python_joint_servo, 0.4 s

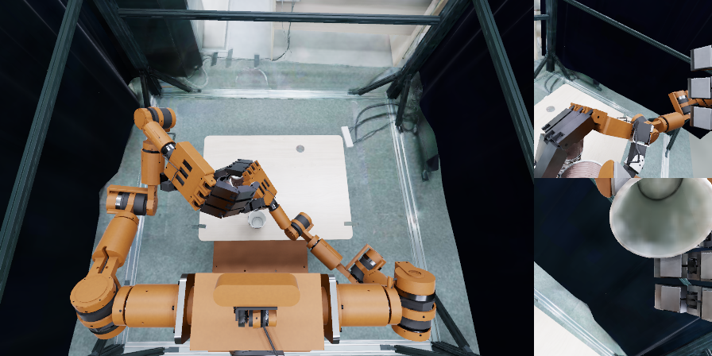R joints 117 -90 -140 -71 35 -30 28, 356 134 415, -36 77 -53, -92 -22 31, 55, tips -129 -46 138, -171 -123 124, -132 -140 129, -107 -165 117. L joints -145 -86 -81 74 -129 -118 -89, 344 123 612, 46 -40 -79, -9 -91 41, 98, tips -131 48 138, -190 157 120, -165 186 119, -137 210 108. Camera 78 -10 1463, 32 -1 -95, 0 -100 2
right.servo_j([2.034, -1.577, -2.442, -1.238, 0.613, -0.518, 0.494])
right.gripper.move(0.055)
right.move_thumb(-0.129, -0.046, 0.138)
right.move_index(-0.171, -0.123, 0.124)
right.move_middle(-0.132, -0.140, 0.129)
right.move_ring(-0.107, -0.165, 0.117)
left.servo_j([-2.531, -1.503, -1.407, 1.290, -2.258, -2.059, -1.552])
left.gripper.move(0.098)
left.move_thumb(-0.131, 0.048, 0.138)
left.move_index(-0.190, 0.157, 0.120)
left.move_middle(-0.165, 0.186, 0.119)
left.move_ring(-0.137, 0.210, 0.108)

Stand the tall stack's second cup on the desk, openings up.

right.servo_j([2.098, -1.681, -2.538, -1.150, 0.474, -0.223, 0.135])
right.gripper.move(0.054)
right.move_thumb(-0.129, -0.045, 0.139)
right.move_index(-0.171, -0.123, 0.125)
right.move_middle(-0.133, -0.141, 0.128)
left.gripper.move(0.097)
left.move_thumb(-0.131, 0.049, 0.137)
left.move_index(-0.191, 0.157, 0.120)
left.move_middle(-0.166, 0.186, 0.119)
